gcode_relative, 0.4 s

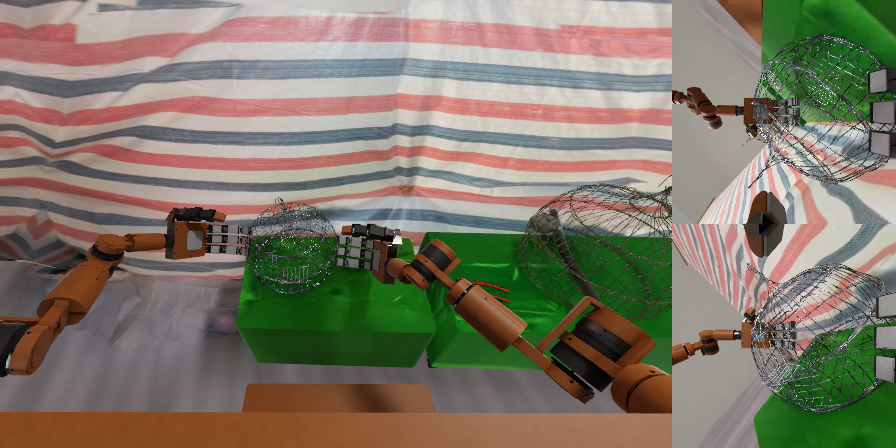R 641 -18 172, 2 94 35, 10 -35 93, 114, tips -129 -32 146, -224 -160 106, -200 -190 102, -174 -219 94. L 689 365 175, -25 -91 34, -11 -32 -94, 114, tips -132 41 141, -207 170 109, -181 198 103, -153 225 99. Base. Camera 85 2 833, 69 1 -73, 0 -100 -1

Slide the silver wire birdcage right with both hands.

T1 G91 G1 X0.6 Y0.6 Z0.0 A-0.1 B0.2 C-0.6 S113.7
T1 M100 (index) 0.0 0.4 -1.7
T1 M100 (middle) -0.1 0.4 -1.7
T2 G91 G1 X-0.1 Y-0.9 Z0.0 A0.0 B0.0 C0.0 S114.2
T2 M100 (index) 0.3 -0.5 -1.0
T2 M100 (middle) 0.3 -0.5 -1.0
M100 (base) 0.0 0.0 0.1
